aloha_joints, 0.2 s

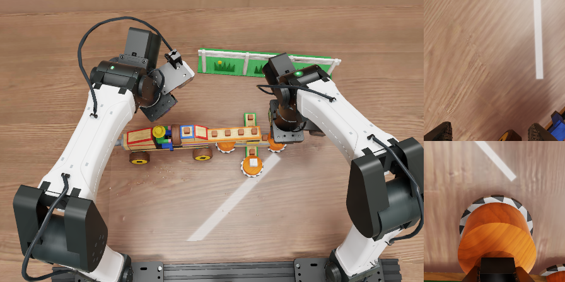R joints 19 108 80 -64 -2 108, 325 -135 77, 0 0 -100, -100 -2 0, 18. L joints -14 99 84 -55 2 39, 386 149 164, 34 -14 -93, -77 -61 -19, 44. Camera 20 38 903, 33 -1 -94, -2 -100 0
[-0.250, 1.721, 1.467, -0.959, 0.029, 0.677, 0.47, 0.339, 1.891, 1.399, -1.122, -0.034, 1.893, 0.19]

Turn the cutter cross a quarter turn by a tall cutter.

[-0.250, 1.721, 1.467, -0.959, 0.029, 0.677, 0.47, 0.339, 1.891, 1.399, -1.122, -0.032, 1.893, 0.00]
